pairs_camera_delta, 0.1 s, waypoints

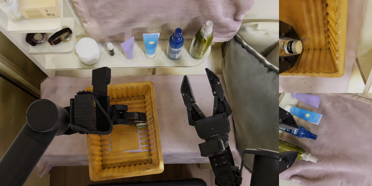R 149 -45 758, -25 -94 23, 90 -31 -30, 49. L -2 81 930, 53 14 84, 85 -17 -50, 31. Camera 950, -2 -25 -97

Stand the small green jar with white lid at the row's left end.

R: position x=+1 y=-1 z=+0 rotation rx=+0.4 ry=-0.3 rz=-0.1 grip=+1 | L: position x=-1 y=-8 z=-29 rotation rx=-0.1 ry=-0.1 rz=+0.1 grip=-14
